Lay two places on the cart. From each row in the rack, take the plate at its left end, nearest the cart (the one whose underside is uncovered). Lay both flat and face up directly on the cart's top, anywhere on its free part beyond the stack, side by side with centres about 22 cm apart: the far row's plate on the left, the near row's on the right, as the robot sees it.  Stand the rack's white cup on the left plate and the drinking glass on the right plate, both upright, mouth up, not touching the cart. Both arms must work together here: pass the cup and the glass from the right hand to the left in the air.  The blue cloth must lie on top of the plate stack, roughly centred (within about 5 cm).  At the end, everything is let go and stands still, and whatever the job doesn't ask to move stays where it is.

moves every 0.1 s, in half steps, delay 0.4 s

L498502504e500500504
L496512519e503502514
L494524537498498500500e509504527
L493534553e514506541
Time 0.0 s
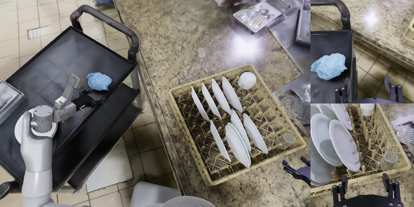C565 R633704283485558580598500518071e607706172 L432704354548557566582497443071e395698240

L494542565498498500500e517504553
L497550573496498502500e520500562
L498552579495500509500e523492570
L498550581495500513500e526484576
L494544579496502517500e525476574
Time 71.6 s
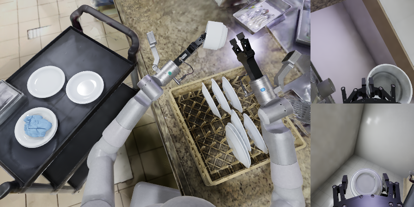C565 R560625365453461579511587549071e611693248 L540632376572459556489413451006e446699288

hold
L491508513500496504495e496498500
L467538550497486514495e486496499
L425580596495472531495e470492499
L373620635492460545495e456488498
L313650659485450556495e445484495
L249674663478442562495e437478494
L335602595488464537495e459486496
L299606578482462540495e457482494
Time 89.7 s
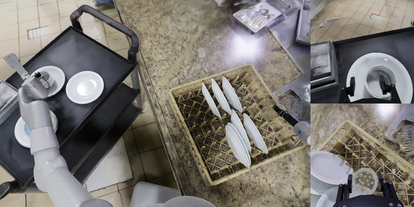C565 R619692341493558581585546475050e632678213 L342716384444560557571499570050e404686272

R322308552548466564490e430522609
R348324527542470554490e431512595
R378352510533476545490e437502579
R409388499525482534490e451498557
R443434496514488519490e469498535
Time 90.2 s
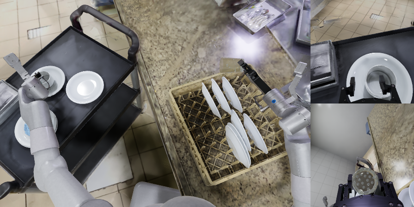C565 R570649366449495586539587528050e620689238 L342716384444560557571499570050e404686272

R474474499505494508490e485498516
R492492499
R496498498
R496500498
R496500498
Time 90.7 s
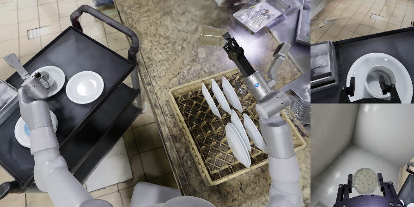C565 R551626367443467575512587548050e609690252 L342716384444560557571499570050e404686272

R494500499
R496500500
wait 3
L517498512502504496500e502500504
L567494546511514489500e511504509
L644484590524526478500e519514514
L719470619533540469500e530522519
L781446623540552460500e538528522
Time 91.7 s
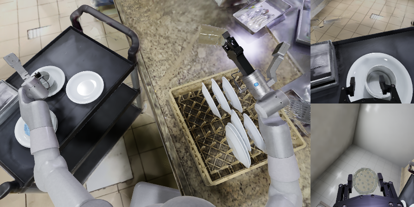C565 R551626367443466575512587548050e609690252 L342716384445561557571499570050e405687273

L832416606545558449500e547530524
L708446554525536469500e530518515
L724428530527538467500e534518517
L815372511539556444500e548526519
L735410499526542461500e540520516
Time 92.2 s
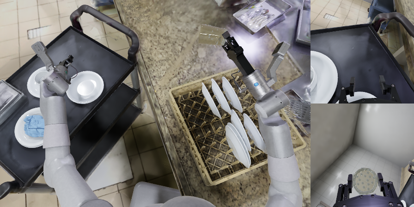C565 R551626367443466575512587548050e609690253 L401704411491548587583455533050e412691276

L712396467524540461500e537518512
L772340425530556441500e550522515
L699388438520540460500e539516512
L657388422518536462500e535514509
L683346379521548446500e545518510
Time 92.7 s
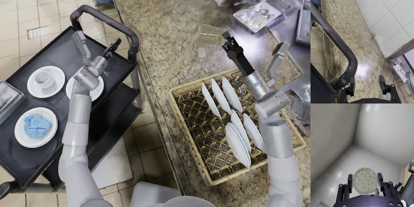C565 R551626367443466575512587548050e609690253 L459680413537520591565425490050e422696280

L690332349520554442500e553520511
L629362365515544452500e543516506
L584400393511532465500e532512503
L544442435506518479500e520508502
L518480474501508492500e508504501
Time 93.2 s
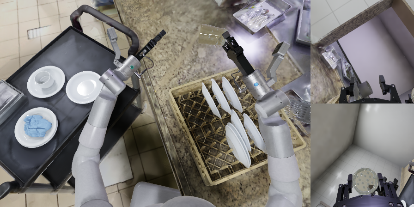C565 R551626367443466575512587548050e609690253 L511642385572476566512411456050e431701282

L505496493
hold
hold
hold
hold
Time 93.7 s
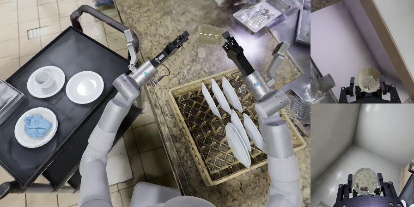C565 R551626367443466575512587548050e609690253 L522628370575461553489413451050e437702284

L524490500500500500521
L542484498500500500521
L536484496502500500514
L528492501
L528496503
L528496501
L520496502
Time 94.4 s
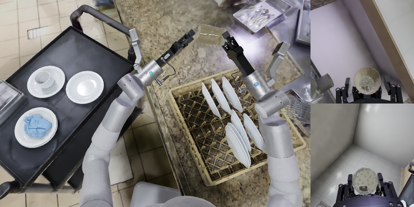C565 R551626367443466575512587548050e609690253 L528626369576461552489414451070e440702285

L516496502
L514496503
L514498503
L512498503
L512498503
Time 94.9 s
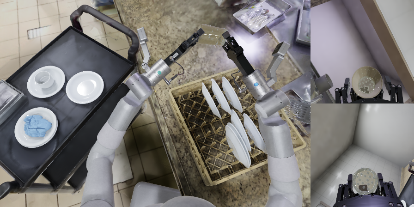C565 R551626367443466575512587548050e609690253 L534625369575460552489414451070e444701287

L510498503
L504500504
hold
hold
hold
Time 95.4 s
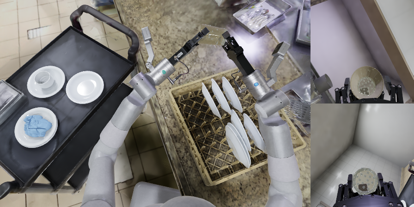C565 R551626367443466575512587548050e609690253 L537624370575460552489414451070e446700287

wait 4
L500500500500500500460
L500500500500500500460
L500500500500500500460
L500500500500500500460
L500500500500500500460
hold
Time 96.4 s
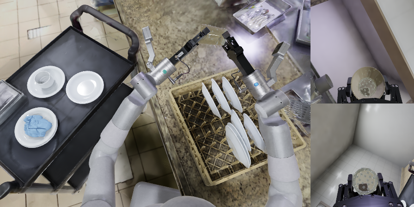C565 R551626367443466575512587548050e609690253 L537624370575460553489414451061e447700288

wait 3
R500500500500500500521
R500500500500500500521
R500500500500500500518
R500500500500500500505
hold
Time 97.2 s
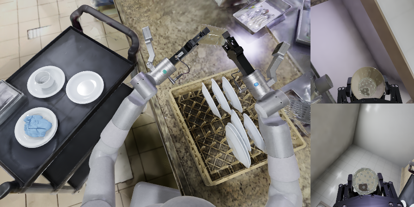C565 R551626367443466575512587548052e609690253 L537624370575460553489414451061e447700288

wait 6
R520500496e509498493
R555500489e524496480
R571500489e528494475
R546504497e517496484
R514504501
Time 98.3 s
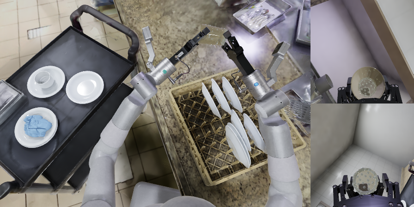C565 R551625367442466574511587549070e609690252 L537624370575461553489414451061e447700288

R504504500
R504504500
R502502500
R502502500
hold
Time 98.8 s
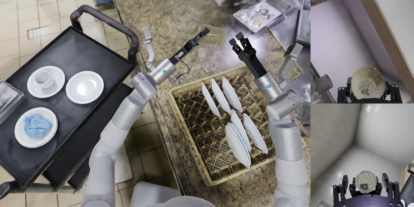C565 R560625365442466574511587549070e612689249 L537624370575461553489414451061e446700287

L486528517499494508490e488502497
L442604562495480535490e456510486
L369706613487462568490e416514468
L273786641477446593490e384514449
L338684584484464558490e424506465
L283694564478460566490e417498456
L347632535485474550490e443496469
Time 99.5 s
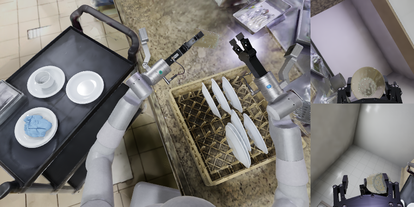C565 R560625365443466574512587549070e613689249 L526645381575482564518413454061e439701285

L232678531473458571490e417486450
L322614508483476552490e447490467
L218632490475460569490e427478451
L161626449464456588490e420466442
L249576461476464559490e442472458
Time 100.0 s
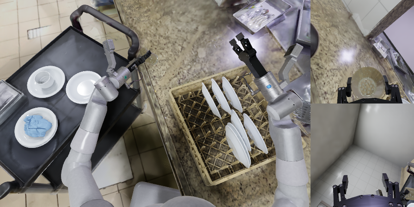C565 R560625365443466574512587549070e613689249 L475695398544535583578439484061e418700274

L325528457484476542490e463476470
L355522456484482538490e471480475
L405506473492486521490e480486484
L483500496
hold
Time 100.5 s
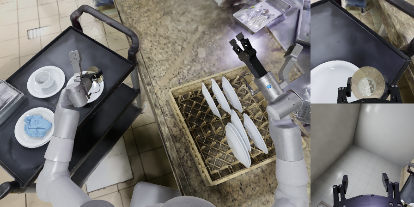C565 R560625365443466574512587549070e613689249 L413719391491563577598490519061e404695264

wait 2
L500514500
L500526500
L496532498
L496526500
L498520500
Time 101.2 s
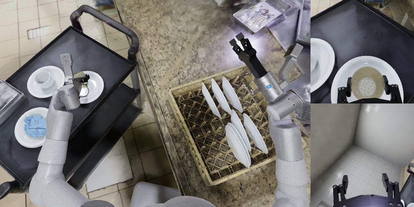C565 R560625365443466574512587549070e613689249 L401720388481563575597500525061e401694262

L500512500
L498512500
L498514500
L498516498
L500516498
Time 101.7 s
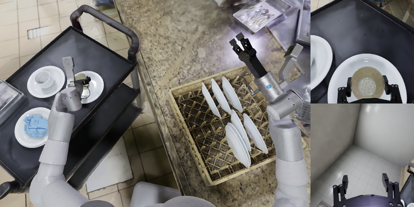C565 R560625365443466574512587549070e613689249 L400726388481564574597500525061e401695261

L498514498
L500508500
hold
hold
hold
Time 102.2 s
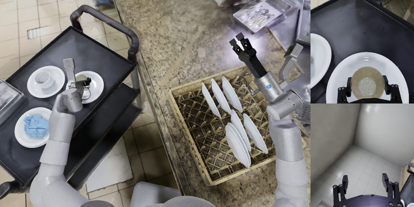C565 R560625365443466574512587549070e613689249 L400729388481564574597500525061e402695261

hold
hold
L498500500500500500514
L498500500500500500511
L500500500500500500509
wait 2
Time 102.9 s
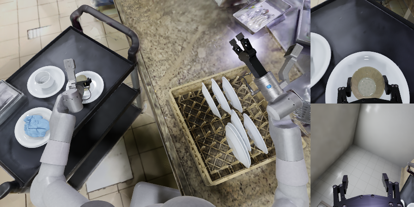C565 R560625365443466574512587549070e613689249 L400729388480564574597500525061e402695261

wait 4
L500478496
L501456494
L503442490
L507442485
L506444481
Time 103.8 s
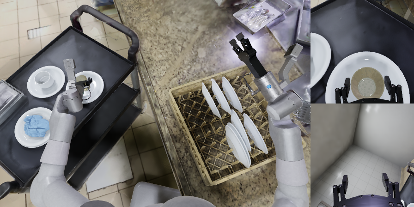C565 R560625365443466574512587549070e613689249 L400728387480564574597500525070e401695261

L506446481
L503466490
L502488496e490486497
Le492488499
hold
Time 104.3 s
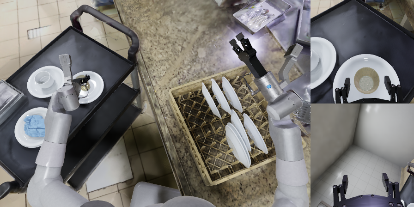C565 R560625365443466574512587549070e613689249 L401714383480564574597500526070e399693260

hold
hold
hold
hold
hold
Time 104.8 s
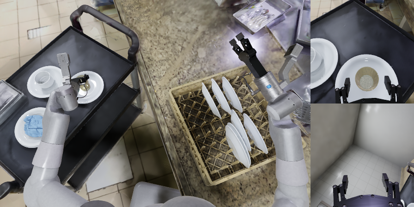C565 R560625365443466574512587549070e613689249 L401713383480564574597500525070e398691259

hold
hold
hold
hold
hold
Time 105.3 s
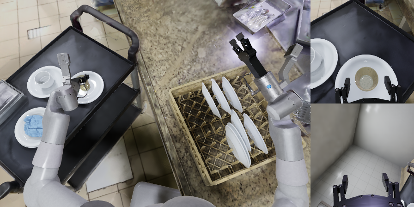C565 R560625365443466574512587549070e613689249 L401713383480564574597500525070e398691259

hold
hold
hold
hold
hold
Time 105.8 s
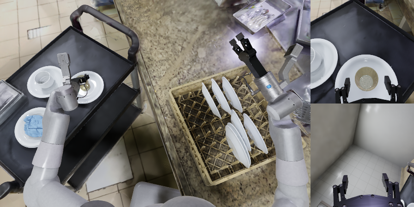C565 R560625365443466574512587549070e613689249 L401713383480564574597500525070e398691259

done
